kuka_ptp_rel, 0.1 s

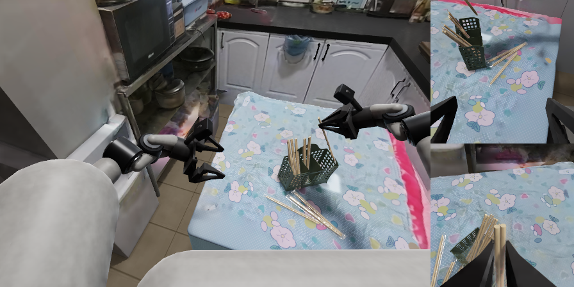R joints 1 43 16 -114 3 26 -70, 569 -282 299, 49 60 -63, 84 -53 14, 11. L joints 2 52 -13 -129 18 16 -64, 433 43 283, 1 -89 -45, -100 0 -1, 89. Torso joints 623. Base. Camera 64 58 730, 70 0 -71, 0 -100 0

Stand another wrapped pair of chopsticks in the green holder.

R: PTP_REL {A1 -2.07, A2 -1.82, A3 0.43, A4 3.32, A5 1.28, A6 0.76, A7 -0.08}
R: GRIP(4.6)
